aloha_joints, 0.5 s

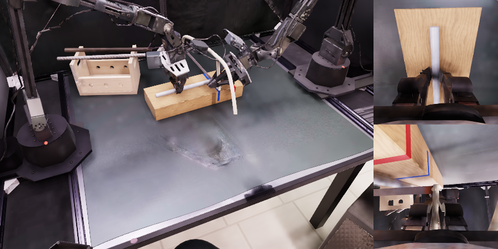R joints -2 6 53 9 -34 -1, 36 -29 90, 12 90 -41, -99 16 7, 1. L joints 13 13 18 -1 50 10, 90 65 63, 0 -14 -99, 100 2 0, 13. Camera -619 305 596, 68 -26 -68, -36 -93 -1
[0.225, 0.221, 0.309, -0.015, 0.880, 0.167, 0.24, -0.027, 0.104, 0.926, 0.161, -0.599, -0.009, 0.02]

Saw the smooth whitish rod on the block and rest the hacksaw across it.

[0.231, 0.227, 0.304, -0.020, 0.871, 0.168, 0.00, 0.439, 0.134, 0.859, 0.862, -0.695, -0.363, 0.00]
